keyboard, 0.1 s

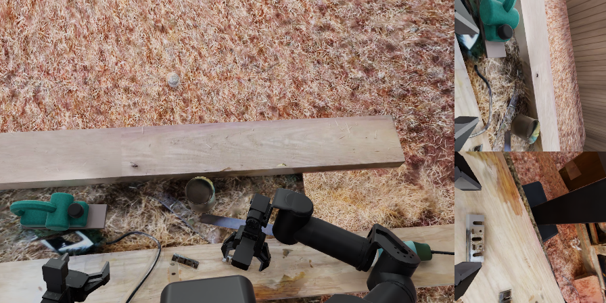R 23 1166 181, -17 87 -47, -94 0 35, 97. L -387 1066 184, 16 57 81, 98 -1 -19, 107. Camera 1264, -2 91 42, 100 2 0

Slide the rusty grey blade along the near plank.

R> a3
